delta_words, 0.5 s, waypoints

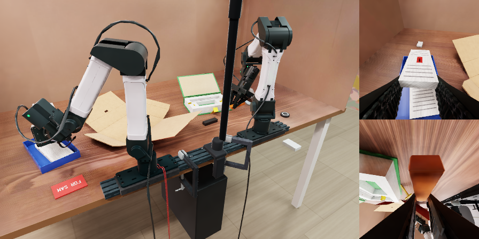R 249 509 1033, -46 85 -26, 52 2 -85, 19. L -459 462 723, -61 44 66, 75 2 66, 55. Camera 565, 0 49 87, 100 0 0

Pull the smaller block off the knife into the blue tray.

R left 5 down 4 near 9 tipnear 2 cw 1 tipleft 1 close 19 L down 50 near 6 tipaway 1 ccw 3 tipright 2 close 41
